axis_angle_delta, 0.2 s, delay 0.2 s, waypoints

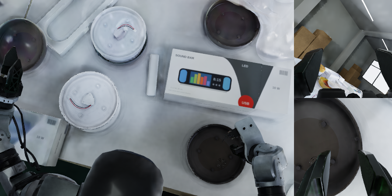R 241 -244 57, 19 26 -95, 62 -78 -9, 34. L 251 351 281, 84 -15 53, -49 -62 61, 69. Camera 105 -11 978, 20 6 -98, 30 -96 0

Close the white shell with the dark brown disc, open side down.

right position: 0.9 -1.4 0.7; rotation: -0.55 -0.74 -0.38 3.6; gripper: 3.2
left position: 0.0 0.0 0.1; rotation: -0.40 -0.68 -0.62 0.2; gripper: 7.0
